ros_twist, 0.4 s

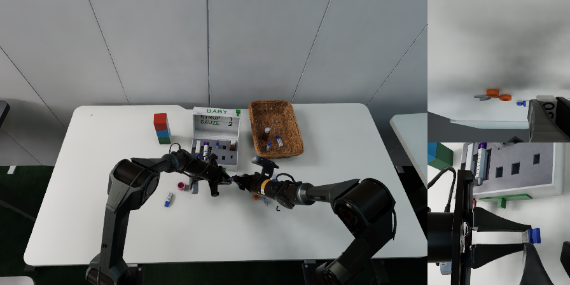R 316 -74 93, 53 51 -68, 0 -80 -60, 27. L 335 -25 53, 1 -70 -71, 100 2 0, 15. Camera -89 43 963, 55 -2 -84, -2 -100 1

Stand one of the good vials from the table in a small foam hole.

right_twist: {linear: {x: 0.019, y: 0.014, z: -0.022}, angular: {x: -0.01, y: -0.02, z: -0.01}}
right_gripper: {position: 0.026}
left_twist: {linear: {x: 0.000, y: 0.000, z: -0.001}, angular: {x: 0.01, y: 0.00, z: 0.01}}
left_gripper: {position: 0.000}
